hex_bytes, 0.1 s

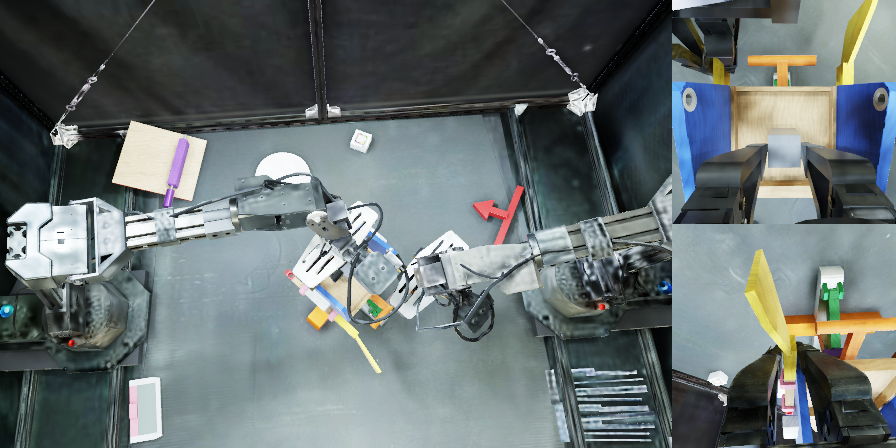R 118 831 188, -13 98 17, -67 4 -74, 12. L 8 794 192, 21 96 -18, -67 1 -74, 28. Camera 981, -1 95 32, 100 1 0

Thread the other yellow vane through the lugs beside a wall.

7DD8048077F981C7E3FFF800800800800800800FFF
